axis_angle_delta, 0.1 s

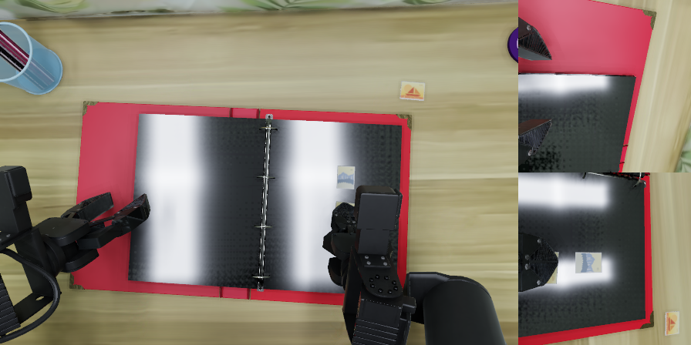R 281 -122 31, 43 0 -90, -6 -100 -3, 0. L 301 230 54, 42 -36 -83, -4 -93 38, 70. Camera 308 -8 720, 6 4 -100, 0 -100 -4

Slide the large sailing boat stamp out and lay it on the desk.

right position: -0.1 -0.1 -0.4; rotation: -0.85 0.52 0.06 0.3
left position: 0.0 0.0 0.0; rotation: 0.85 -0.12 0.51 0.1; gripper: 7.0
